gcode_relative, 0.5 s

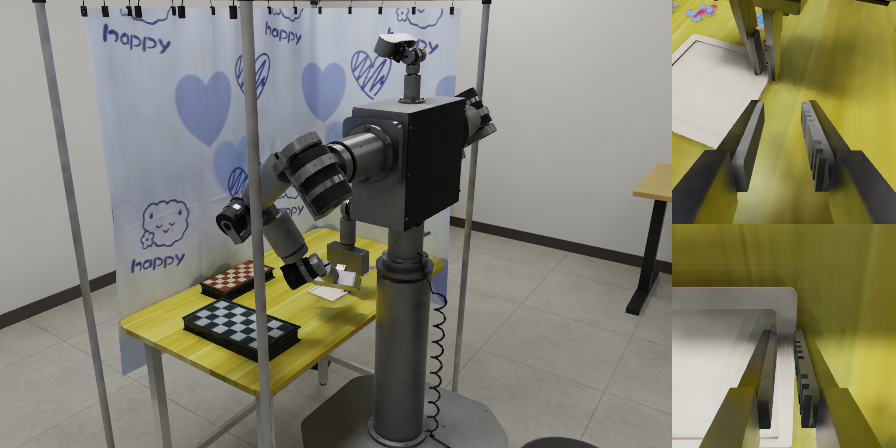R 261 -87 16, -1 0 -100, -100 7 1, 9. L 222 -15 61, 22 -76 -61, -96 -28 0, 20. Camera -761 1381 901, 55 -76 -34, -81 -59 0

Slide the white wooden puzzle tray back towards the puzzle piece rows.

T1 G91 G1 X24.3 Y4.2 Z-0.4 A-0.2 B0.1 C3.7 S6.0
T2 G91 G1 X0.0 Y0.0 Z0.0 A0.0 B0.0 C0.0 S20.0
